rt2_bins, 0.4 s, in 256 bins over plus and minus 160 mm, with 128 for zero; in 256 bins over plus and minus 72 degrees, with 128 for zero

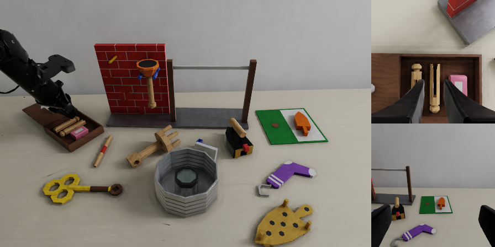R 189 -299 235, 100 1 -7, 1 -100 0, 100. L 549 296 69, 32 -22 -92, -63 -77 -4, 22. Camera 5 -20 452, 78 1 -62, 0 -100 -2

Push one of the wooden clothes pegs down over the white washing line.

0 128 128 128 128 128 128 0 136 123 100 128 132 128 201
